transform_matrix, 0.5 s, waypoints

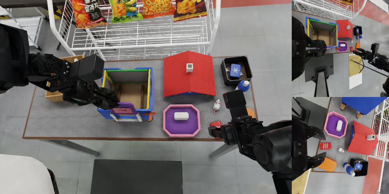R 319 -377 63, 36 8 -93, 22 -98 0, 57. L 355 -29 252, -2 -47 -88, -100 6 0, 5. Camera 135 -192 839, 37 11 -92, 0 -99 -12
right matrix: 0.905 0.221 0.365 0.319 0.206 -0.975 0.079 -0.377 0.373 0.004 -0.928 0.063; gripper: 0.057
left matrix: -0.051 -0.998 -0.023 0.355 -0.880 0.055 -0.472 -0.029 0.473 -0.004 -0.881 0.252; gripper: 0.005

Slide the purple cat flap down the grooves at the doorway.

right matrix: 0.905 0.222 0.362 0.319 0.205 -0.975 0.086 -0.378 0.372 -0.004 -0.928 0.063
left matrix: -0.050 -0.998 -0.023 0.355 -0.881 0.055 -0.470 -0.029 0.471 -0.003 -0.882 0.237; gripper: 0.000
